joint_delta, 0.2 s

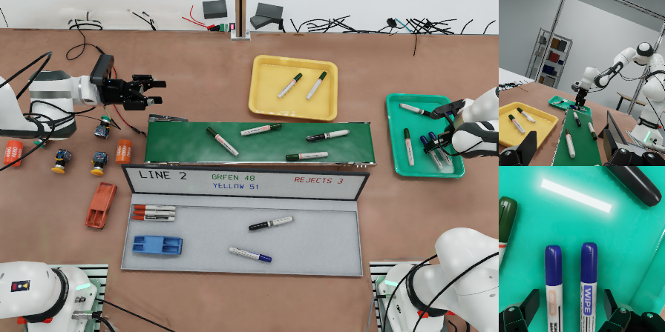R joints -70 30 43 -133 -41 149 -12, 470 -712 15, 0 1 -100, 33 -94 -1, 75. L joints 7 26 -10 -120 -89 94 126, 547 229 256, 0 -100 0, -94 0 35, 76. Camera 7 3 1092, 34 -3 -94, -1 -100 3

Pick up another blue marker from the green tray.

R502495499497495501506460
